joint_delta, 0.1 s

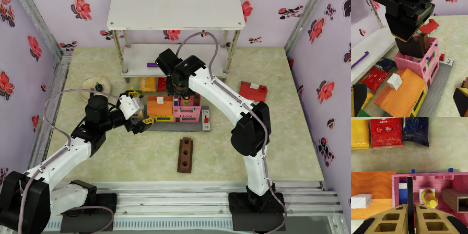R joints 42 118 116 -69 16 41, 379 -29 188, 41 0 -91, -2 -100 -1, 5. L joints -21 65 31 15 35 25, 291 97 208, 54 -79 -28, -84 -49 -23, 88. Camera -166 -4 952, 49 -1 -87, -1 -100 0

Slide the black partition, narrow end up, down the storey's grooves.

R499496459535501499495 L500500500500500500501
